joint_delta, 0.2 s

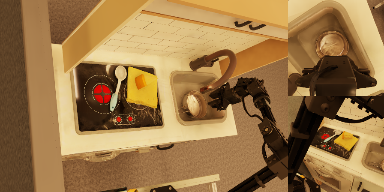R joints -39 35 -7 -1 62 79, 311 -254 48, -3 2 -100, -88 47 3, 28. Camera 137 504 700, 22 -58 -78, -13 -81 57

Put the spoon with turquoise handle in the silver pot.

R499417620496456457499
